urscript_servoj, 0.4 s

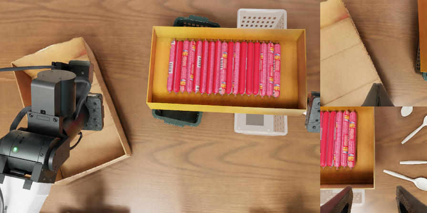R joints -2 68 64 -53 -1 0, 297 -270 241, 55 -4 -83, -6 -100 0, 45. L joints -11 68 66 -54 -3 -6, 301 207 240, 54 -3 -84, -5 -100 0, 0. Camera 144 -3 875, 21 9 -97, 2 -100 -9
servoj([-0.0392, 1.1859, 1.1213, -0.9313, -0.0120, -0.0047]) # right
rq_move(131) # right
servoj([-0.1901, 1.1952, 1.1531, -0.9479, -0.0606, -0.1079]) # left
rq_move(255) # left

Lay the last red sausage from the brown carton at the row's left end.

rq_move(130) # right
servoj([-0.1864, 1.1826, 1.1426, -0.9453, -0.0575, -0.0980]) # left
